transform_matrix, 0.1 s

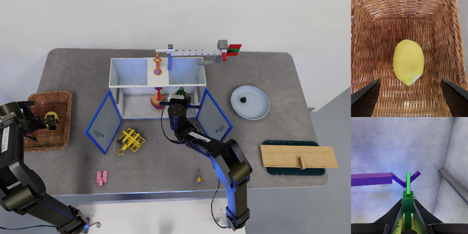R 518 -100 159, 97 -14 -20, -14 -99 2, 11. L 403 487 105, 51 4 -86, 9 -100 1, 74. Camera 7 -18 1002, 42 -6 -91, -3 -100 5
right matrix: 0.202 -0.142 0.969 0.518 -0.007 -0.990 -0.143 -0.100 0.979 0.022 -0.201 0.159; gripper: 0.011
left matrix: 0.859 0.087 0.505 0.403 0.080 -0.996 0.036 0.487 0.506 0.009 -0.862 0.105; gripper: 0.074

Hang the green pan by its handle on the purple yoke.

right matrix: 0.186 -0.075 0.980 0.519 -0.004 -0.997 -0.076 -0.094 0.982 0.011 -0.186 0.150; gripper: 0.000
left matrix: 0.858 0.086 0.507 0.403 0.079 -0.996 0.035 0.486 0.508 0.010 -0.861 0.105
